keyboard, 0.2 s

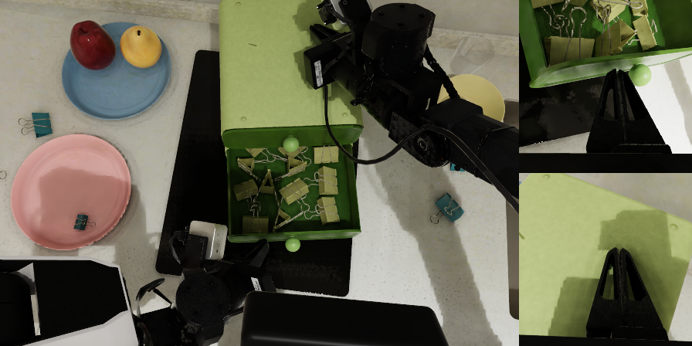R 81 529 355, -39 46 79, 90 1 44, 0. L 5 633 76, 54 51 67, 80 -56 -22, 0. Camera 760, 0 96 28, 100 0 0

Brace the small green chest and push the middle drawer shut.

L> a1 w25
